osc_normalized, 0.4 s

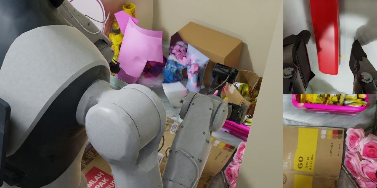R 459 -242 260, 81 12 -58, 14 -99 -1, 120. L 442 304 28, 3 23 -97, -13 -96 -23, 42. Camera -407 -591 1096, 60 46 -66, 61 -79 0

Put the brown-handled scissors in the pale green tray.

[0.000, 0.000, 0.000, 0.000, 0.000, 0.000, -0.99, -0.010, -0.043, 0.411, 0.001, -0.006, 0.003, 0.30]
